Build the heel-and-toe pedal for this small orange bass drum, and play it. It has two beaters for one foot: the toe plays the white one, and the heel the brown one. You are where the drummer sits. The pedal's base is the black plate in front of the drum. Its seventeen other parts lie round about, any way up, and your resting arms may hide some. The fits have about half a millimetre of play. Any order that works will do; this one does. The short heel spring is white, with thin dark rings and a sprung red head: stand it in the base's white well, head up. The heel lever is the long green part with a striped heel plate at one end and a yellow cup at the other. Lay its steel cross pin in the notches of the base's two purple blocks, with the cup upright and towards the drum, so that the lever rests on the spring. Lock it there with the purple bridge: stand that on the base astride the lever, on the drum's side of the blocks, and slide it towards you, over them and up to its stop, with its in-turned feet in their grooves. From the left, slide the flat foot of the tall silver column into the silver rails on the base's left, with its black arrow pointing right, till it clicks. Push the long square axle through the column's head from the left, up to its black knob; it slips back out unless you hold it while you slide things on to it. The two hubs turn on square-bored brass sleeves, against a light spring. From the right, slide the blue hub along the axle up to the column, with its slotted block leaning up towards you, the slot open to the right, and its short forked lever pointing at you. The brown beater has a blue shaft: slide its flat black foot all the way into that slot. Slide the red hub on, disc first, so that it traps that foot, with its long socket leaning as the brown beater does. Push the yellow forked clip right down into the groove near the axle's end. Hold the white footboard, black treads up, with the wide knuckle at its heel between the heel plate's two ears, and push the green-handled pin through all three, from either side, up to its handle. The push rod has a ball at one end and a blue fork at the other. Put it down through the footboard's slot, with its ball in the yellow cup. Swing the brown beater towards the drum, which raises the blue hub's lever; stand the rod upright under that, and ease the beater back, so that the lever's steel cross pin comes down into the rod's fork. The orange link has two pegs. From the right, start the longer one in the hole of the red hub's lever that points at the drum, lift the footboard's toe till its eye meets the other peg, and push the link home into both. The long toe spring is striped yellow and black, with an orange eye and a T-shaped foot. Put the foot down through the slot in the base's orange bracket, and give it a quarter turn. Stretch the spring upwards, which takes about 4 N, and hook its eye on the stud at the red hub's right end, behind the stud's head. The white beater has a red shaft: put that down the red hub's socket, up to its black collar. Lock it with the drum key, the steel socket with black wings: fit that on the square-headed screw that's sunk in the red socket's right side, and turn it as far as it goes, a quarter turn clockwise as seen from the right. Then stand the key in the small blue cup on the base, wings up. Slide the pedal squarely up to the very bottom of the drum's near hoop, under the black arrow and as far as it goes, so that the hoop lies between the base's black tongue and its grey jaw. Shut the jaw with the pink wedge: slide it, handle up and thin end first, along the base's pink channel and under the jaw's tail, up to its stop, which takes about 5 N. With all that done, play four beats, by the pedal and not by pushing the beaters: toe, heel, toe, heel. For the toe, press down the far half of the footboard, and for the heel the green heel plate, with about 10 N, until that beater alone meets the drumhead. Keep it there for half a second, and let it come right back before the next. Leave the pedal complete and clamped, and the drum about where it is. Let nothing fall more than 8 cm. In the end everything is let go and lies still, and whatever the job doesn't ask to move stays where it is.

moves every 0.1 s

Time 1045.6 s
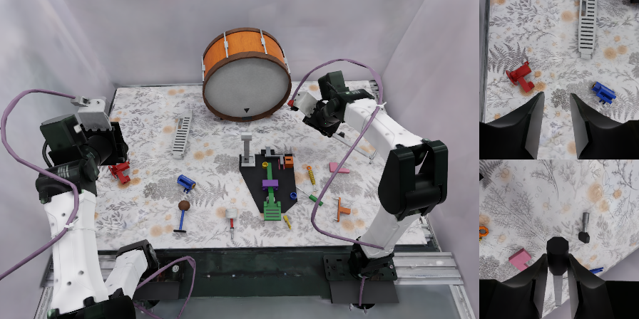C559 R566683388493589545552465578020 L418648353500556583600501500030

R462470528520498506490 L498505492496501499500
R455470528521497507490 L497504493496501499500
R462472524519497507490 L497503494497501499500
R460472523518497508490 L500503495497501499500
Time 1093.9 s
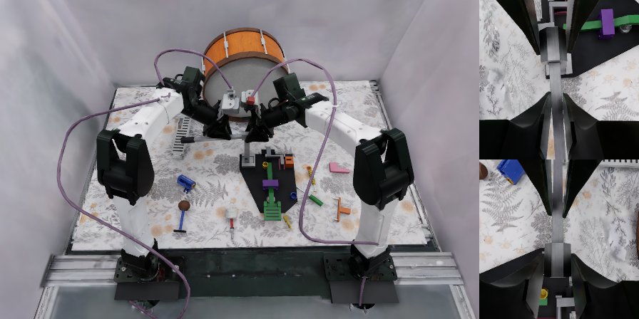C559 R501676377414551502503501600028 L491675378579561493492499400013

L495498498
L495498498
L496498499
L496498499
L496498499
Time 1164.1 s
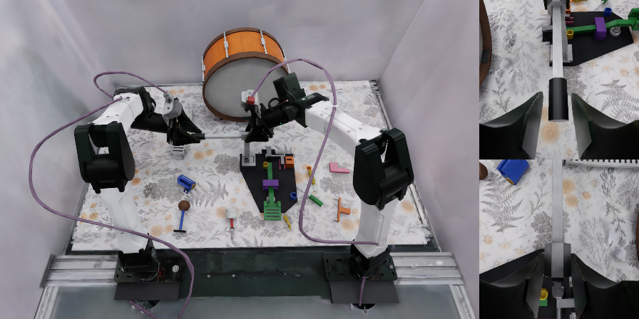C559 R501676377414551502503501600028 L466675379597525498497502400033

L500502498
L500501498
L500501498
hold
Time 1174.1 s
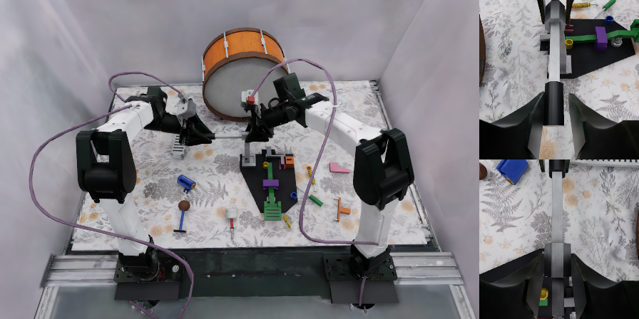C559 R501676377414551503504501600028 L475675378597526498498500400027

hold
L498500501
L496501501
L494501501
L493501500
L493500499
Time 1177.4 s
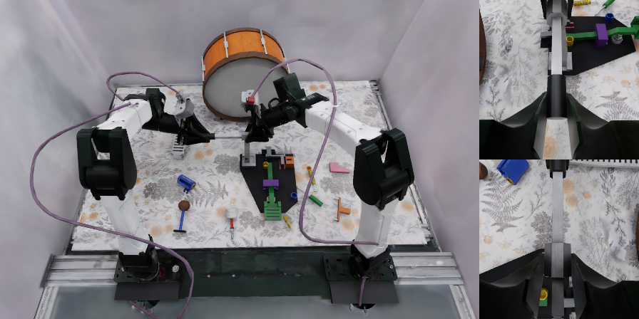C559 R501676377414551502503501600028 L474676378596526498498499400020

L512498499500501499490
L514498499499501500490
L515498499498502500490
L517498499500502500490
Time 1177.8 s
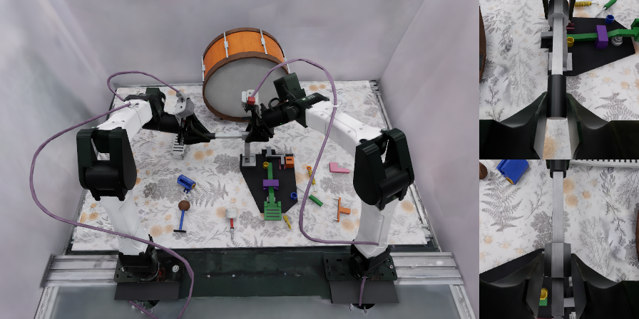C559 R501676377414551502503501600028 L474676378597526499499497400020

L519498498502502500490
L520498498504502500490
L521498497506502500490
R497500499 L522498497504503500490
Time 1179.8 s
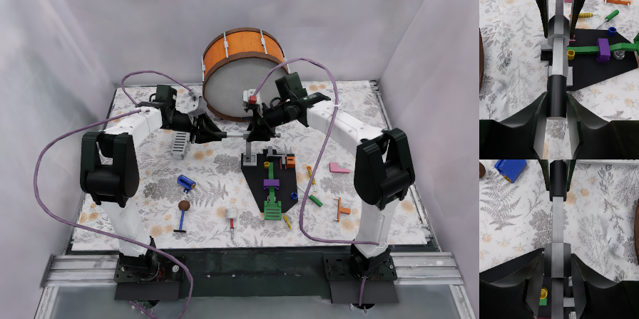C559 R502676378414551503504501600028 L485676379597524498498498400021

R495500497 L522500495503502502490
R496500498 L513499497499500502490
R496500498 L510499496497499502490
R497500498 L510499496499499502490
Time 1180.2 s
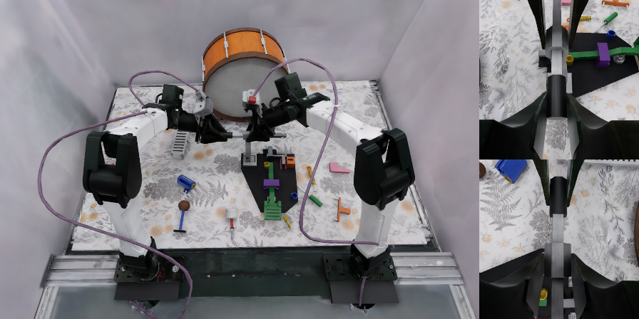C559 R502676378414551503504500600028 L488676379597524496497498400020

R497500498 L512499497502499502490
R497500498 L513499497505499502490
R497500498 L515499497507500502490
R497500498 L517499497505500502490
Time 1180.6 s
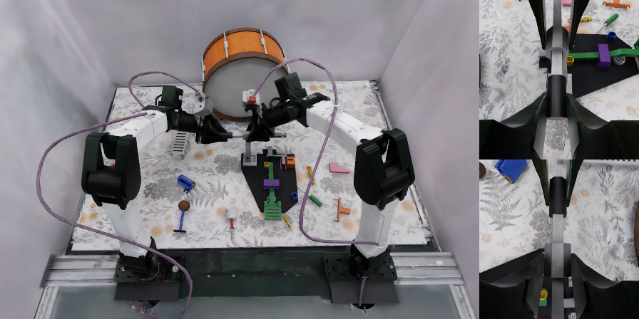C559 R502676378414551503504500600028 L488676379597523497498498400020

R497500498 L519499497503500503490
R497500498 L520499497501500503490
R496500498 L521499497500501503490
R496500498 L523499497501501503490
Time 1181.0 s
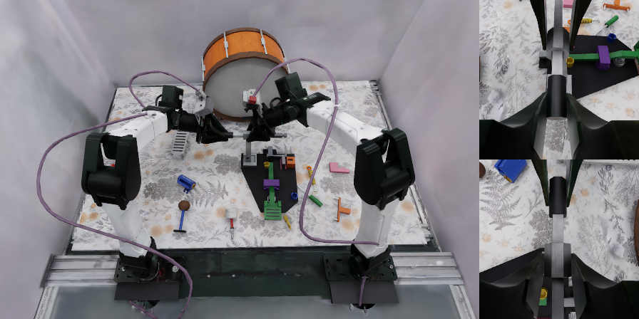C559 R502676378414551503504500600028 L488675379597523498499496400020

R496500498 L525499497503501503490
R495500498 L526500497504501503490
R495500497 L526500497505501503490
R494500497 L500500500500500500490
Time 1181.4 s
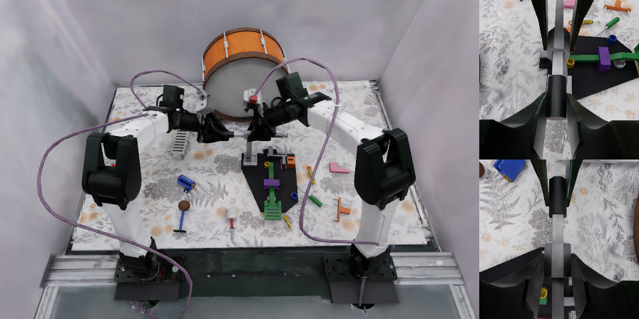C559 R503676378414551504505501600028 L489675379597523498499495400021

R493500496 L500500500
R493500496
R494500497 L505499498
R494500497 L505499498
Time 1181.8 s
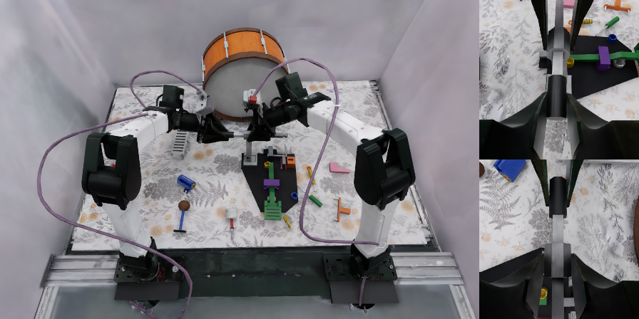C559 R503676378414551504504500600028 L489675379597523498499495400021

R494500497 L505499498
R494500497 L502500499503502502514
R494500497 L498500499506503504507
R494500497 L497500499506503503506
R495500498 L498503498504502503500
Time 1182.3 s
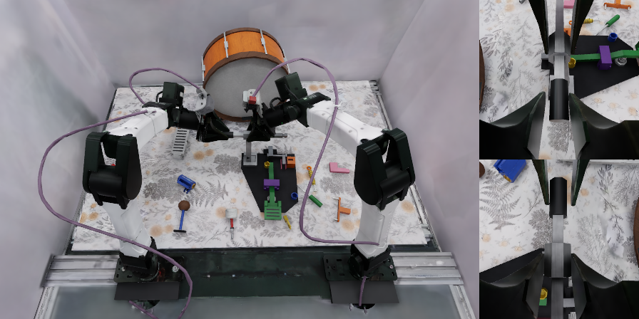C559 R502676378414551504504500600028 L489674379597524497497500400027

R495500497 L498507497501501503500
R495500497 L499507497
R495500497 L499505499
R495500498 L500504500
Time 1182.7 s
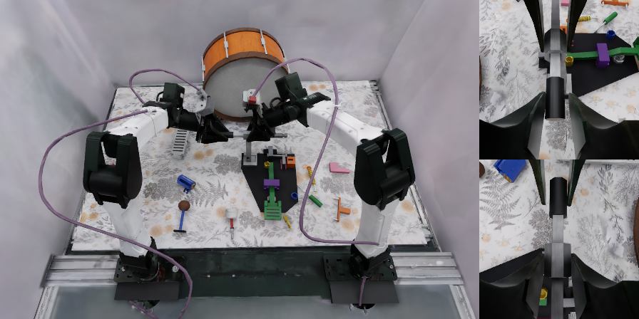C559 R502676378414551504504500600028 L489675378597525495495499400027

R496500498 L500504501
R495500497 L499503501
R495500497 L499503502
R495500497 L499503501
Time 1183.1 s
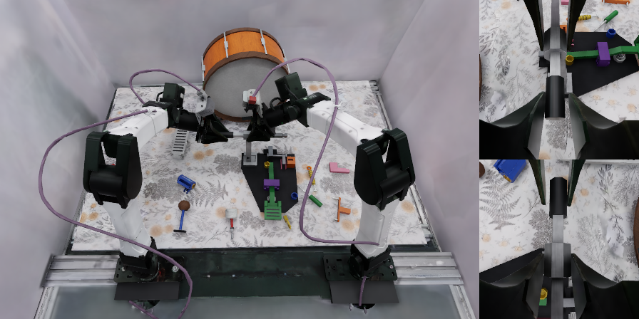C559 R502676378414551504504500600028 L488675379597525496496500400027

R495500497 L499502501
R495500497
R495500498
R495500498
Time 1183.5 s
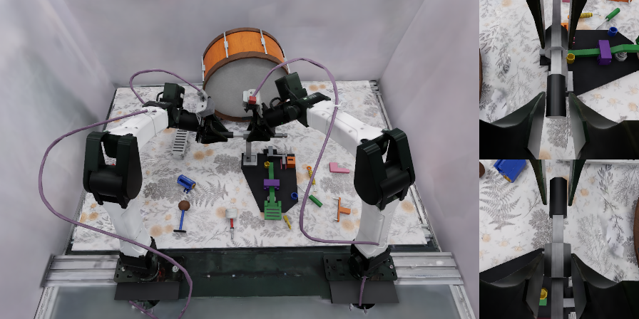C559 R502676378414551504504500600028 L488675379596527496496500400027

R495500498
R495500497 L500500500500500499495
R495500497 L500500500500500499495
R495500498 L500500500500500499495
R495500498 L501500499500500499495
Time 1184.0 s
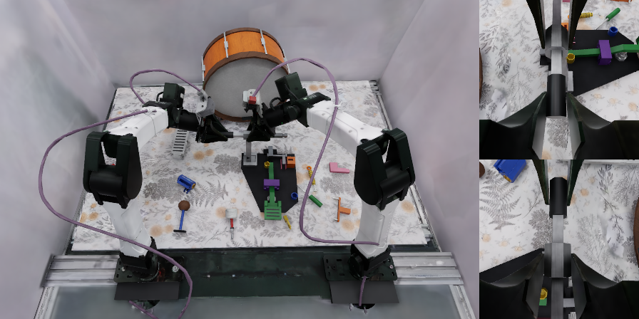C559 R502676378414551504504500600028 L488675379596527496496500400021

R495500497 L501500499500500499495
R495500497 L501500499500500500495
R496500498 L500501499500500500495
R495500497 L500501499500500500495
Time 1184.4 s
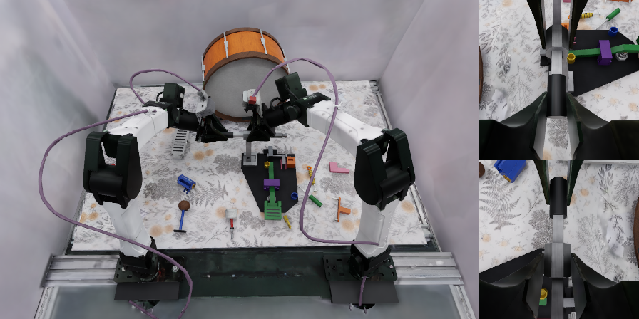C559 R502676378414551504504500600028 L488675379596527497496500400020

R495500497 L500501499500500500508
R495500497
R495500498
R495500498
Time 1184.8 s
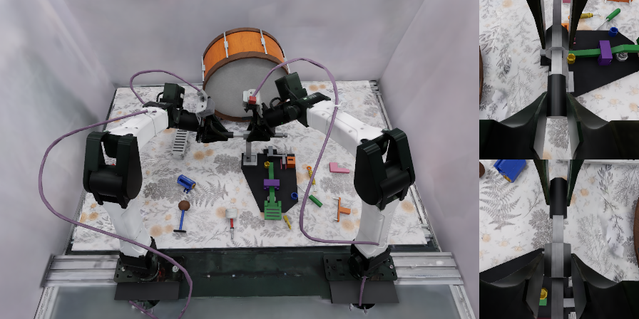C559 R502676378414551504504500600028 L488675379596526496496501400020

R495500498
R495500497
R495500497
R495500497
R495500498 L503500499501500500500
R495500498 L506500499502501500500
R496500498 L506500499
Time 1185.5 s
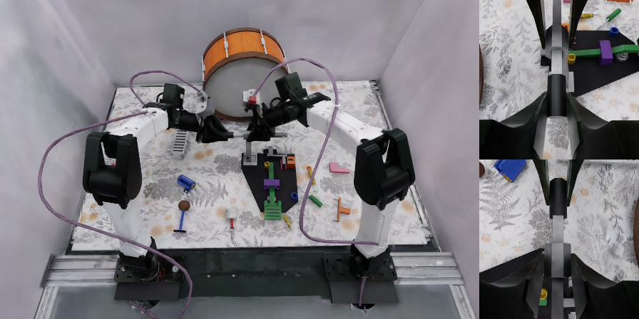C559 R502676378414551504504500600028 L488676379597526497496501400020

R495500497 L508500499
R495500497 L511500498503502500500
R495500498 L513500498502502500500
R495500498 L515500498501502500500
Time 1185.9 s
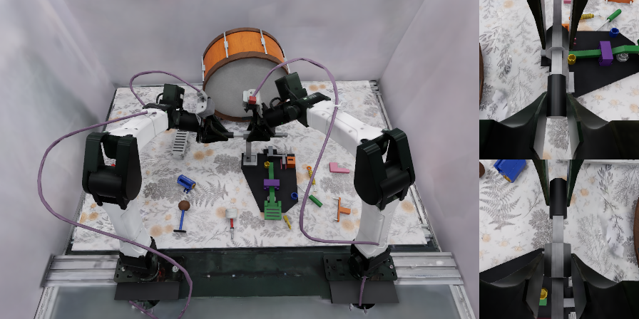C559 R502676378414551504504500600028 L489675379597526497497501400021

R495500497 L516500498499502500500
R495500497 L516500498498502500500
R495500498 L511500499498501500500
R495500497 L509500499499500500500
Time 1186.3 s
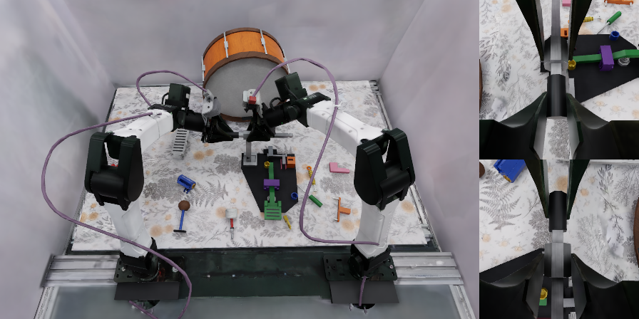C559 R502676378414551504504500600028 L493675379596526496495502400020

R495500497 L509500499501500500500
R495500497 L509501499
R495500497 L509500499
R496500498 L510500498
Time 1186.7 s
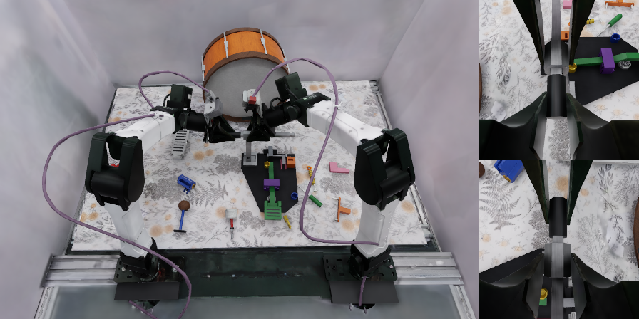C559 R502676378414551504504500600028 L494675379597525496495502400020

R496500498 L510500499499500501500
R496500498 L509500499
R495500498 L505501499
R496500497 L504501499
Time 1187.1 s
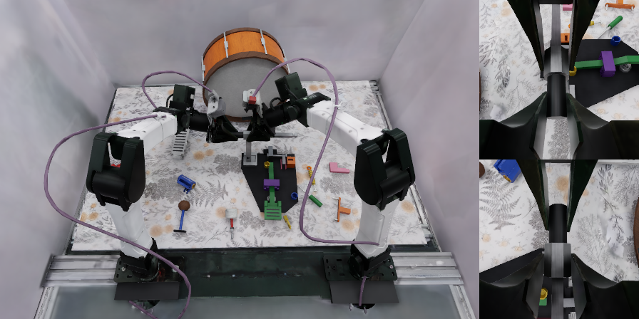C559 R502676378414551504504500600028 L496675379597525496495502400020

R496500498 L504501499
R496500498 L504501499
R495500498 L504501499
R495500498 L504501499
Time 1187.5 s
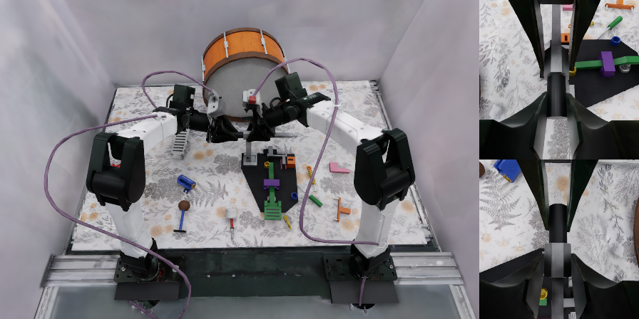C559 R502676378414551504504500600028 L496675379597525496496501400020

R495500498 L504501499
R496500498 L503501499
R496500498 L502501499500501500490
R496500498 L501501499
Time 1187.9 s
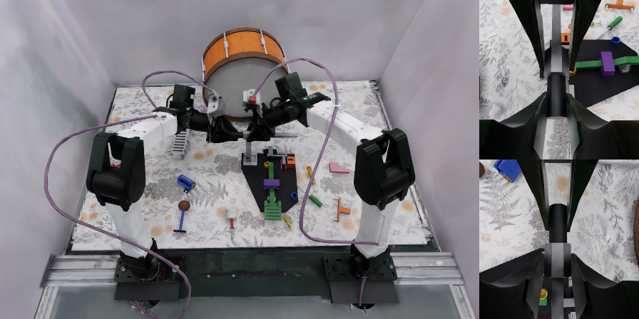C559 R502676378414551504504500600028 L496675379597526496496501400020

R496500498
R496500497
R496500498
R495500497
R496500498
R496500498
R495500497
R495500497
R498500499
R500500500500500500490
R500500500500500500514
R500500499500500500513
R500500499500500500512
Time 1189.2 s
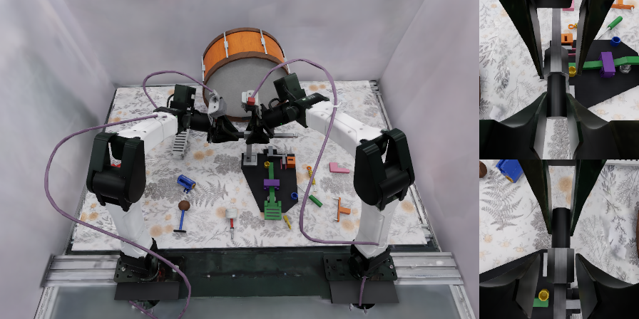C559 R501676377414552502503500600040 L497675379597526496495502400020

R502499502
R505498505
R505498505
R505498505
R505498505
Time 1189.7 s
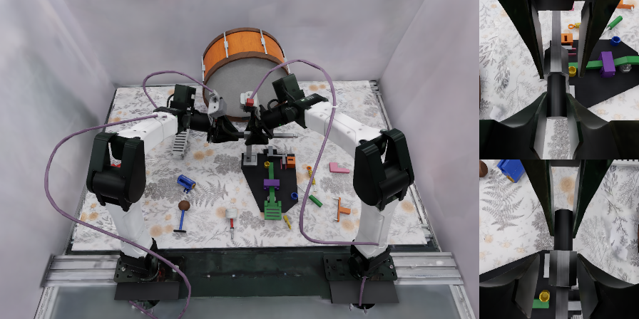C559 R501676377415552502503500600040 L497675379597526496495502400020

R504498504
R503498503
R502498503
R501498502
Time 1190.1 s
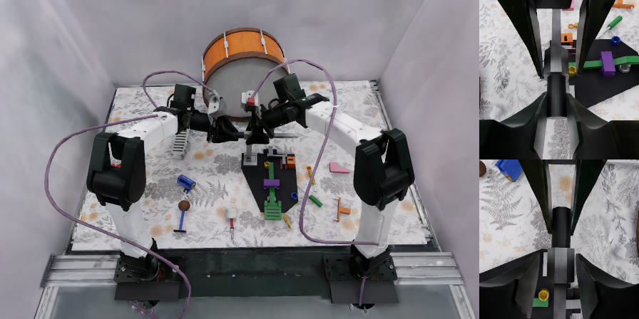C559 R502676377415552503503500600040 L497675379597526496495502400020

R500498500
R499498500
R499498500
R499498500
R499498500
R499498500
R499498500
R499498500
R499498500
R499498500
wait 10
R504497500
R508495501
R514491500
R521487499
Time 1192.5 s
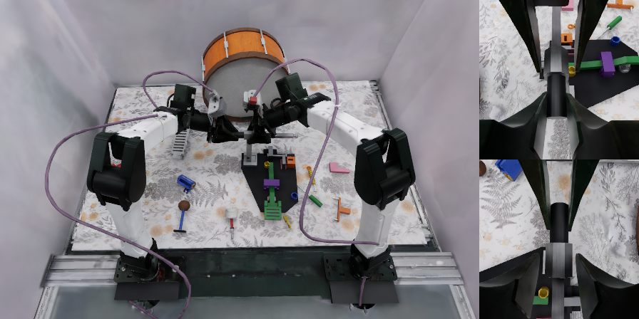C559 R504676378414552503504502600040 L497675379597526495495502400020

R526481494501500499500
R529475489502500498500
R529469477503501496500
R528469467503501495500
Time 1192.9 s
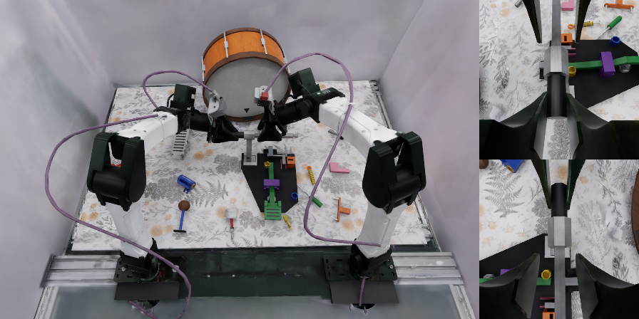C559 R512670376415553505507501600040 L497675379597526495495502400020

R528475462501501493500
R530486459500502490510
R532495460498503488510
R533502457497504486507
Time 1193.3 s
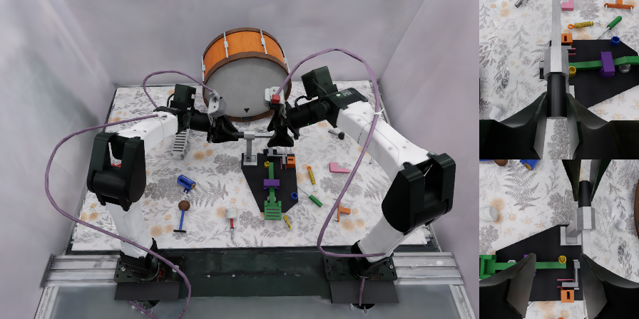C559 R518661365417556507507499600049 L497675379597526495495502400020

R527505468498504488500
R519511469499505485500
R512519469499506481500
R496529471500507478500
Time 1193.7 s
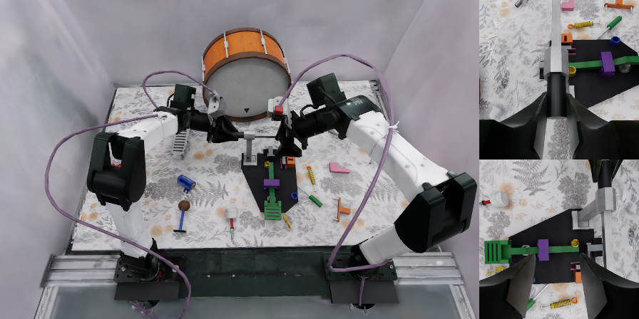C559 R521662356423564509509497600049 L497675379597526495495502400020

R483533476501509477500
R479533487503512479500
R476530495506516482500
R475528499509519484500
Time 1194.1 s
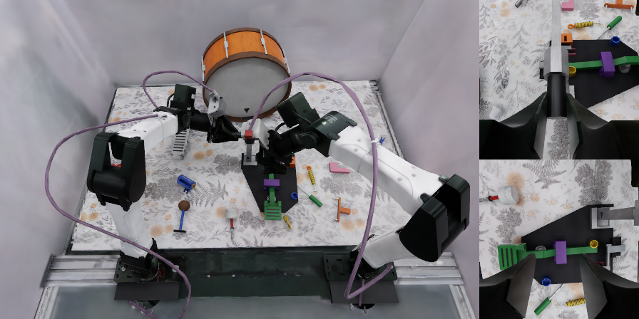C559 R513667347434575510510495599049 L497675379597526495495502400020

R471528499510520486500
R480524503509517489500
R480521503510518492500
R479517500512519495500
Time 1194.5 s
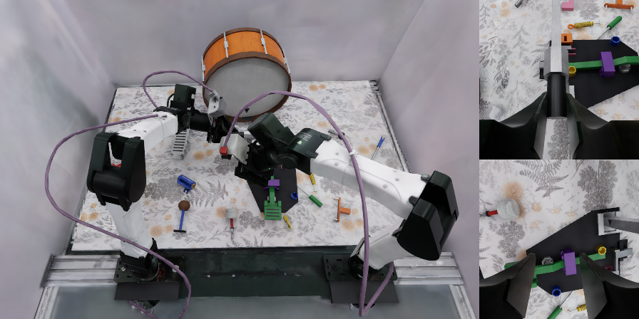C559 R503673342444580523519486597049 L497675379597526495495502400020

R472516494514519496500
R476514494512515497500
R474513500512516499500
R472512507512518500500
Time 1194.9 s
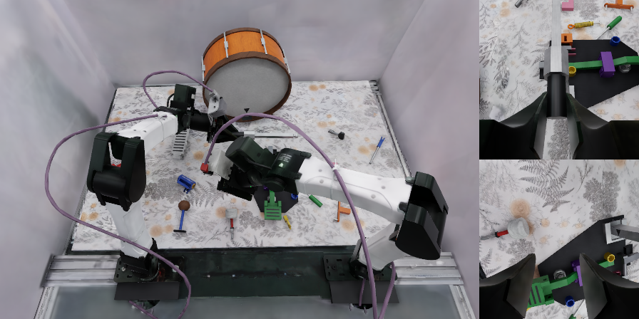C559 R493676336448578533526478594049 L497675379597526495495502400020

R469511507513518501500
R461511509512515502500
R457504518512513504500
R453499527512513505500
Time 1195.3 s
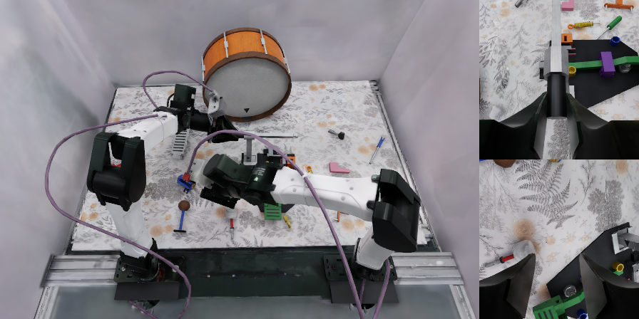C559 R483682336452577542533472590049 L497675379597526495495502400020

R466497525511511505500
R467502521510510504500
R468507518509509503500
R458509521510509503500
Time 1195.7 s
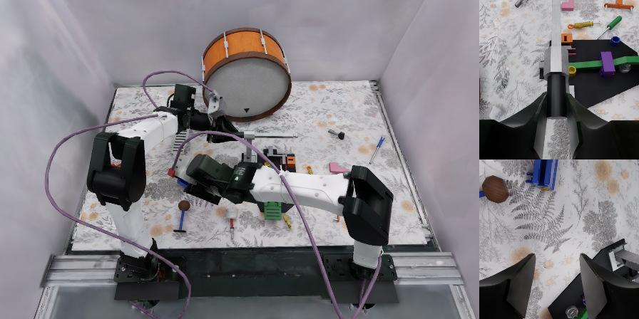C559 R474684340453575547538469587049 L497675379597526495495502400020

R467508517509508503500
R469512515509508502500
R471511514509508503500
R466509516509508504500
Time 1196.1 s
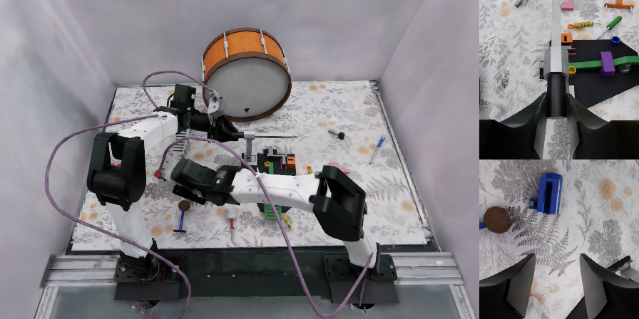C559 R464690343454573550540467585049 L497675379597526495495502400020

R472510514508508503500
R478510512508508502500
R482507511508508503500
R483504510508507503500
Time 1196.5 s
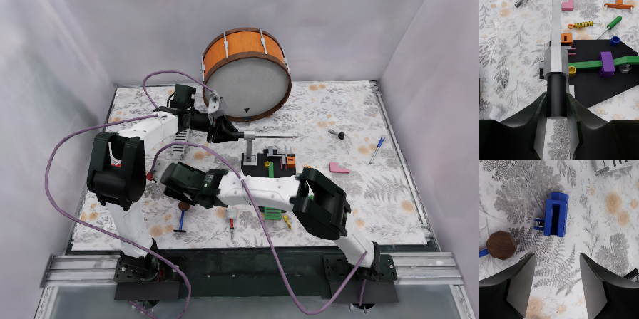C559 R457695344454571553543465583049 L497675379597526495495502400020

R485504509507507503500
R487503509507506503500
R489502509507506503500
R491500508507506502500
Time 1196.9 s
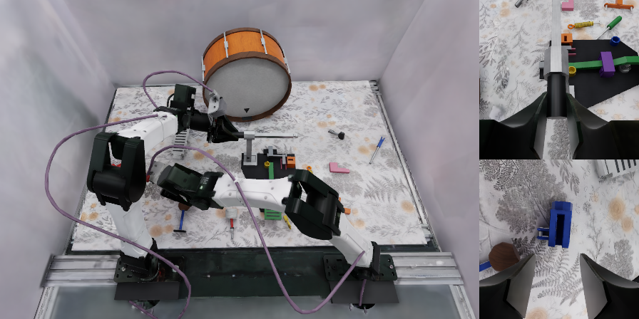C559 R454697345454570555544464582049 L497675379597526495495502400020

R491500508507506502500
R490500507506506502500
R491502507506506502500
R493502507506506502500
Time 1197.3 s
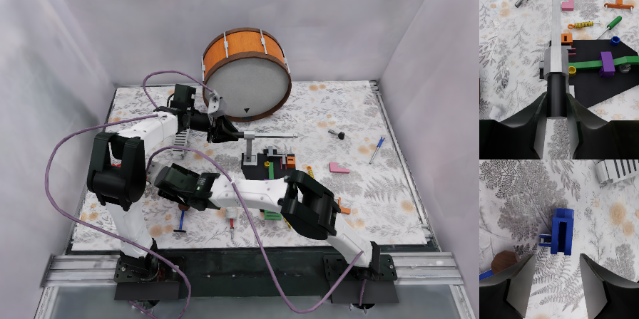C559 R451698346454569556545464582049 L497675379597526495495502400020

R496501506506505501500
R497499506506505501500
R497497506506505501500
R497497506506505501500
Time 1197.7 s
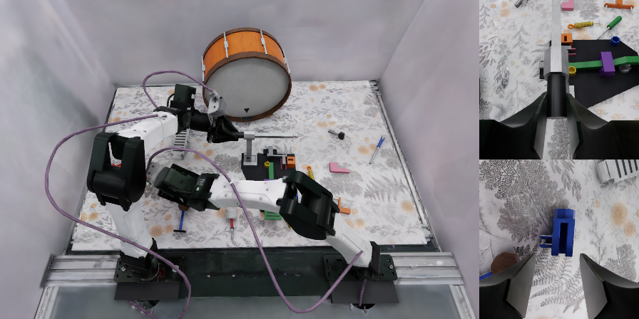C559 R451699346454569556545463581049 L497675379597526495495502400020

R497498506506505501500
R497498505505505501500
R499499505504504501500
R501498504502503501500
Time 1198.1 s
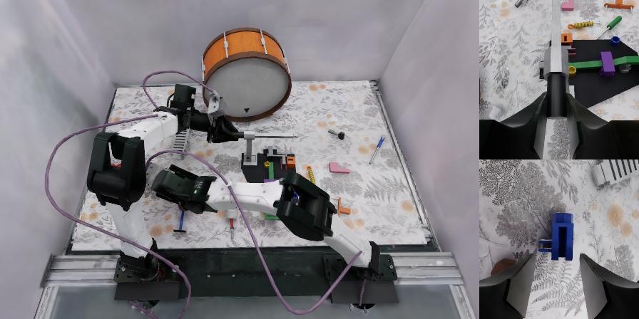C559 R450699347456566560548460578049 L497675379597526495495502400020

R501498504
R501499502
hold
hold
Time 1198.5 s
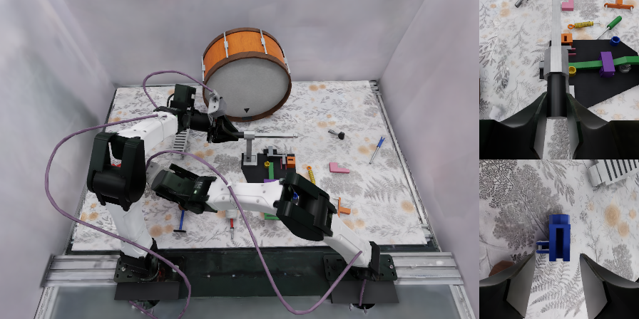C559 R450698347456565562549460577049 L497675379597526495495502400020

hold
R501501503
R500502505
R499503506
R496505506
R496507506
R496509507
R497510507
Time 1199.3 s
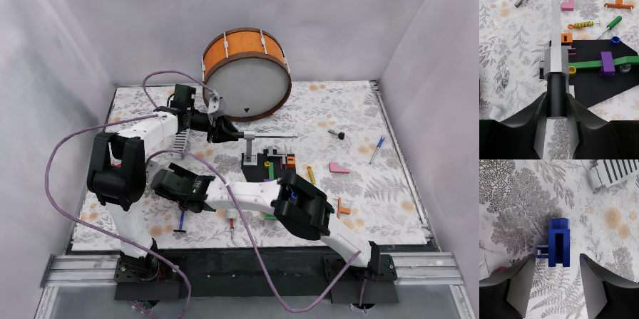C559 R449700349456565562550460577049 L497675379597526495495502400020

R496508507
R496507507
R495507507
R495507506
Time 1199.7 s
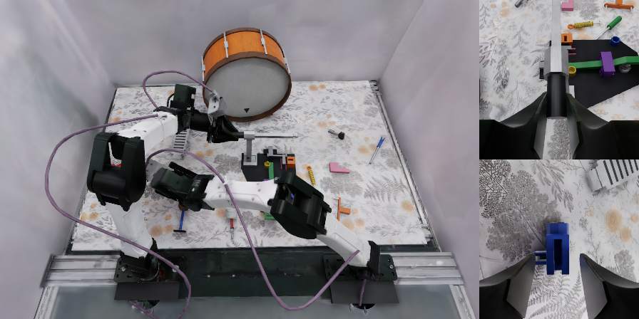C559 R448701351457565563551460576049 L497675379597526495495502400020

R495508506499498499500
R495509506
R495508506
R496509506499498498500
